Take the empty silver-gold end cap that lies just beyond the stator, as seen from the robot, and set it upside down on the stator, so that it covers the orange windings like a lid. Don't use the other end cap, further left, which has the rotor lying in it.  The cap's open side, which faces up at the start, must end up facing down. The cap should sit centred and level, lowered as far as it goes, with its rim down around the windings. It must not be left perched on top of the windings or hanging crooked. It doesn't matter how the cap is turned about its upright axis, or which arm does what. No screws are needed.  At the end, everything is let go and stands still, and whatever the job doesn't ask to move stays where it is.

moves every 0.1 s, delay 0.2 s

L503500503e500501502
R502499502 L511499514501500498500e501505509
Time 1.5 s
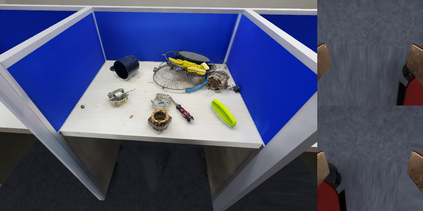C545 R603725227499599514600501501074e609617155 L398726224497599512600503499074e394617155

R502499502 L523498526502500495500e503508516
L534496539503501493500e504512525
L544492550503502491500e504514534
L553487559504502490500e505515542
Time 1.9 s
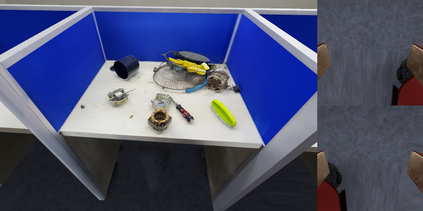C545 R602725227499599514600501501074e609617155 L407725234504599514600497497074e395620162

L561480567505503489500e506514550
L566473570504506488500e507512557
L569465570503508488500e508508564
L571457569504509489500e508503569
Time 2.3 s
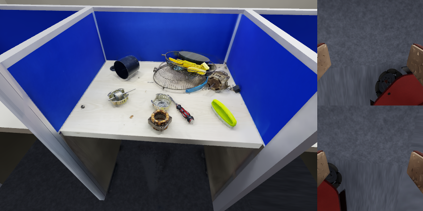C545 R602725227499599514600501501074e609617155 L433718259521596518598480491074e397625182

L569450565504510490500e509497572
L567444561503512492500e511489576
L561440555502513495500e512481578
L554437548502514497500e512473577
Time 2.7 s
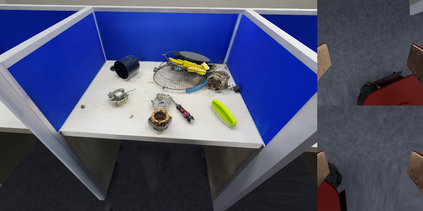C545 R602725227499599514600501501074e609617155 L463698286539591517591466475074e400623211

L546436542503514500500e512465574
L537436537503513503500e512457570
L528436533502512506500e513449566
L518439529502511508500e513444559
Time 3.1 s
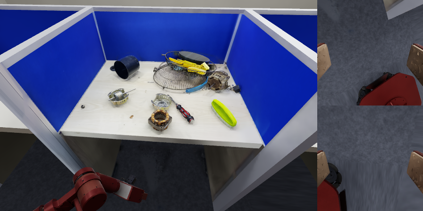C545 R602725227499599514600501501074e609617155 L484672303542590510583466456074e405609242

L510440525503510510500e512440551
L502441525503507512500e512436545
L495443523503505512500e512435536
L490444521504503512500e511436528
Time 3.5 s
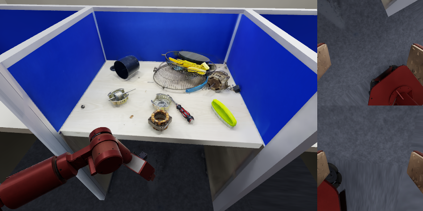C545 R602725227499599514600501501074e609617155 L488648313529596506580479444074e410585265

L487446520504501512500e511437521
L485447518504499512500e512439515
L484450516504498511500e511445509
L484453514503498510500e510450505
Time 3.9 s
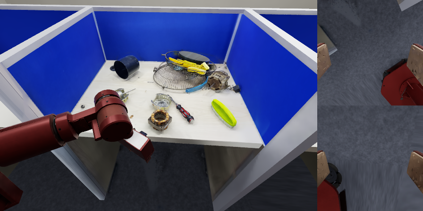C545 R602725227499599514600501501074e609617155 L483626321511599510581497442074e414560275

L485457511503497508500e509456502
L488462509504497507500e506462500
L490469507503497505500e506470498
L493477505502498503500e504479498
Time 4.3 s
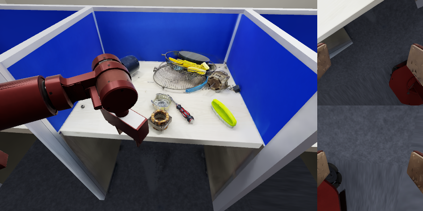C545 R602725227499599514600501501074e609617155 L476609326497599514583510445074e418542277

L497486503502499502500e503488499
L500494501e502495499
L501497500
L501498501
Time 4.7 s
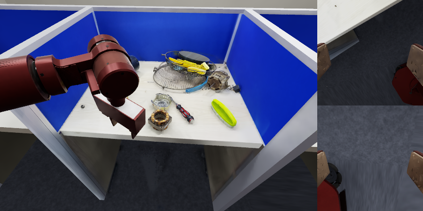C545 R602725227499599514600501501074e609617155 L474603327493599515584514448074e419535277

L501498501
L501498500
L501498500
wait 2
R494499505501500501500e499501501
R480495518506498504500e497502502
R461488535512497508500e494503503
R442478550516496511500e491505506
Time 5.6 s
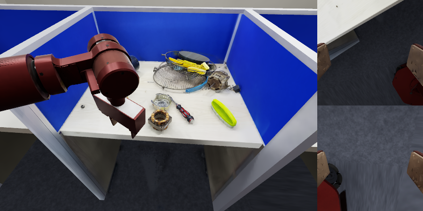C545 R599724231497598518600503503074e608618156 L474603327493599516584514448074e419534277

R427465561521495514500e489506508
R417450568525496518500e487506509
R412434570527498520500e486507510
R412417567529500521500e484507512
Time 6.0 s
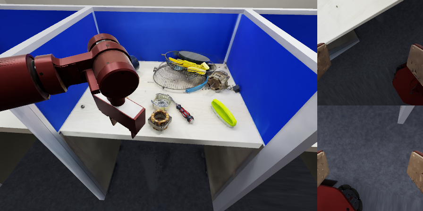C545 R569709256475585546597522513074e604620158 L474603327493599516584514448074e419534277

R417403562529501522500e484507512
R426393553528504523500e483507514
R439387542526506524500e483506514
R452387532523507525500e483505514
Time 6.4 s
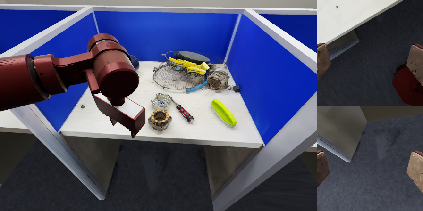C545 R533668284455545577586544525074e597622164 L474603327493599516584514448074e419534277

R466394522519509525500e483505515
R478406514515510523500e484504514
R488419508511510521500e485503514
R495434503507509520500e487503513
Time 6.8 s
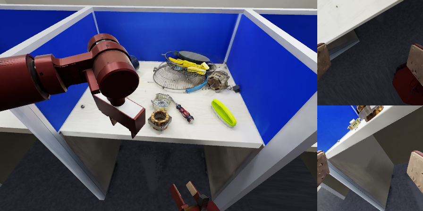C545 R518622294457503590571564531074e590625170 L474603327493599516584514448074e419534277

R498449500504508517500e489502511
R499461498502506514500e490502510
R500473498500504512500e492501508
R500483498500503508500e494501506
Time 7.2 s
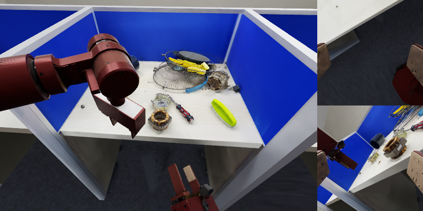C545 R516598295470487595556578528074e585626174 L474603327493599516584514448074e419534277

R500491499500502504500e497500504
R500497500e499500501
hold
hold
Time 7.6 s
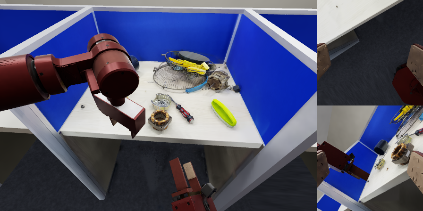C545 R516594294474485595550582527074e584626176 L474603327493599516584514448074e419534277

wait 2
B505500498
B510499497
B515498495
B518498495
B518497494
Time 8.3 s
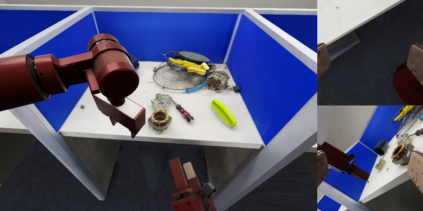C545 R517594295475485596550582526074e584626177 L474603328493599516584514448074e419534278

B518497494
B518496494
B519496493
B519496493
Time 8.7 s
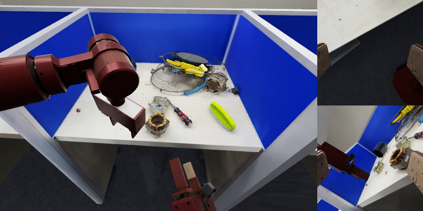C545 R519591296474485595550582527074e586623178 L476600329493599516584514448074e421531279

B519496493
B519496493
B519496494
B519496494
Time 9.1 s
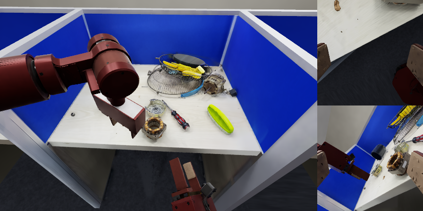C544 R514591295475485596551582526074e581624177 L472601328493599516584514447074e417532279

B518497494
B518497494
B518497493
B519496493
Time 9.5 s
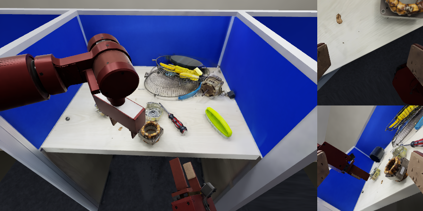C544 R514592295475485596551582526074e581625176 L472602327493599516584514447074e417533278

B519496493
B519496494
B519496494
B519496493
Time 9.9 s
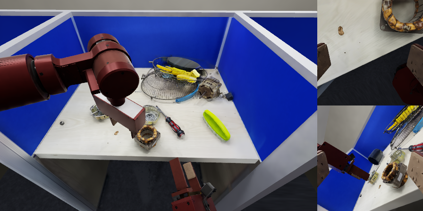C545 R517594295475485596551582526074e583626177 L474603328493599516584514447074e419535278

B519496493
B519496493
B519496494
B518496494
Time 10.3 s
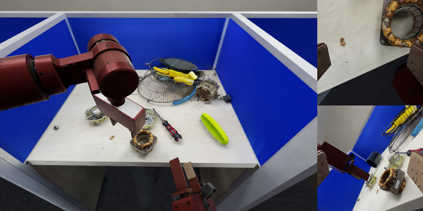C544 R515592293476485596551582526074e581624174 L473601326494599516583514447074e417533277

B518497494
B518497494
B519497493
B519496493
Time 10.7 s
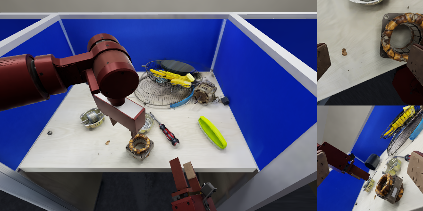C545 R514593294474485595550582527074e581625176 L471602327493599516584514448074e416533277

B519496493
B519496493
B519496494
B519496494
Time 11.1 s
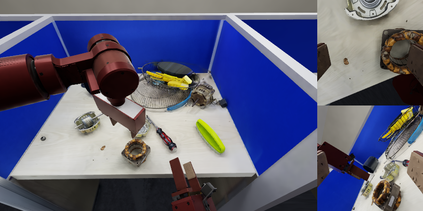C544 R520589294475485596551582526074e586621175 L477599327494599516584514447074e422530277

B519496494
B519497494
B518497493
B518497493
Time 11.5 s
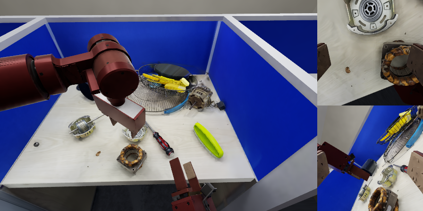C545 R513593289475485596551582526074e580625171 L471602322493599516584514447074e416533272

B518496493
B519496493
B519496494
B519496494
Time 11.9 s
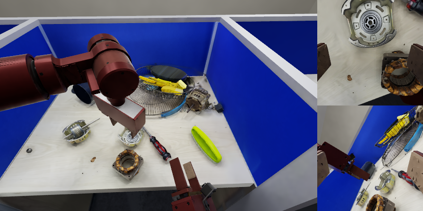C544 R514593296475485596551582526074e580625177 L472602329494599516584514447074e416533279

B519496494
B514497495
B509498497
hold
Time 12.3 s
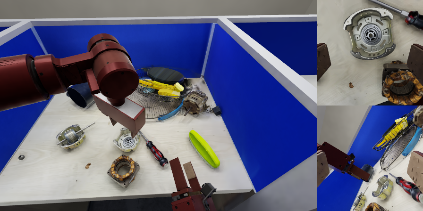C545 R512594295475485596551582526074e578626176 L470603328494599516584514447074e414534278

hold
hold
hold
L487512504495493498500e496505501
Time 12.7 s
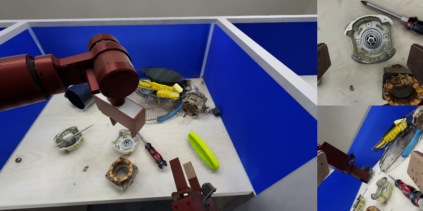C544 R515592293474485595550582527074e582624175 L472601325493599516584514448074e416534276

L465533511487481493500e486513503
L461535512486479492500e483514503
L481516505493490496500e492507501
L496503501
hold
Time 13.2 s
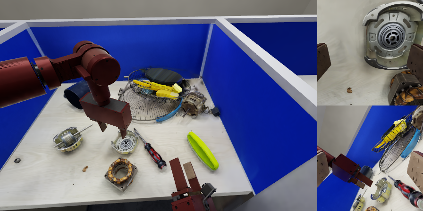C544 R514592293474485595550582527074e582624175 L459612329499600500595501468074e413537276

hold
hold
L502506500500500500460
L503512500501500500460
L502514500501500500479
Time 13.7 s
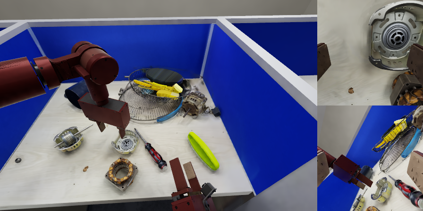C544 R515592293474485595550582527074e582624175 L460613329499600499594500467049e413538276

L502514500500500499489
L502513500
L501513500
L500513500
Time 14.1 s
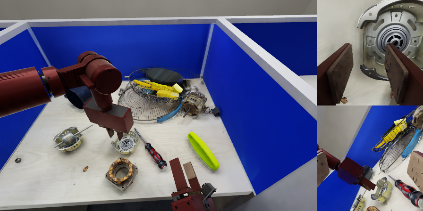C544 R515592293474485595550582527074e582624175 L462618329501600500594499466029e413541276

L500513500
L500512500
L500509500
L499504500500500501472
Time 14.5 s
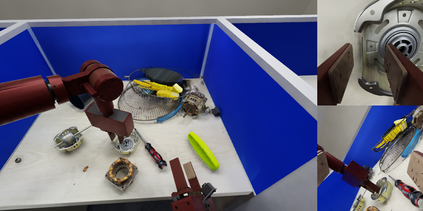C544 R515592293474485595550582527074e582624175 L461624329501600500594499467028e413543276

L500501500500500500472
L500500501500500500492
L499500500500500500492
L500500500500500500492
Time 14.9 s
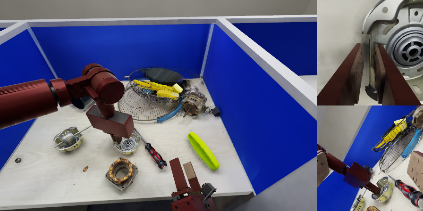C544 R515592293474485595550582527074e582624175 L461625329500600500594500467009e414544276

L500495500
L500489500
L500486501
L500486500
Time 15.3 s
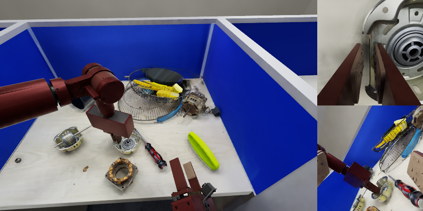C544 R515592293474485595550582527074e582624175 L461623329500600501594500467009e414543276

L500486500
L500486500
L500488500
L500494501
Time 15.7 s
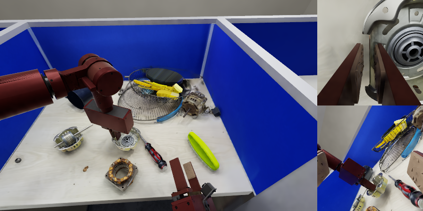C544 R515592293474485595550582527074e582624175 L461617329500600501594500466009e414540276

hold
hold
hold
hold
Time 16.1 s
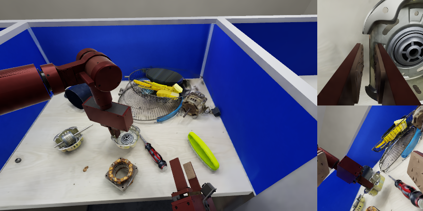C544 R515592293474485595550582527074e582624175 L461615329500600501594500467009e413539276

L514499497500504495492e498501500
L548494488500511482492e493502501
L582482478500518470492e488504501
L593466471502519464492e487506501
L581457471503516466492e485506501
L549466481502510478492e491504500
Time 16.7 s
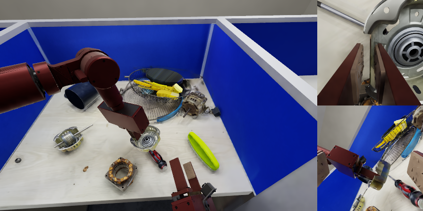C544 R515592293474485595550582527074e582624175 L492607321539592498577467445009e410540276

L518486492500503492492e497502500
L502498498
hold
hold
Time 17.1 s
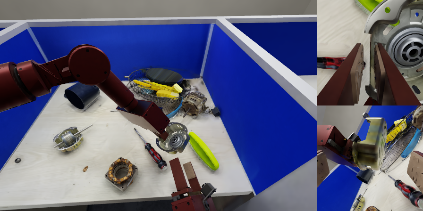C544 R515592293474485595550582527074e582624175 L505598316555583495564454438009e408541277

hold
R499499503499500500474
R498498506498499500474
R498499506498499501492
R499499505
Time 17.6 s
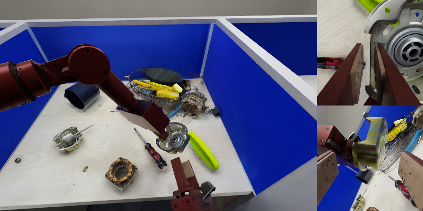C544 R514592294474486595551582526051e580624175 L505598316556583495564454438009e408541277

R498498504499499500500
R498499504
R499500504499499500500
R499499503
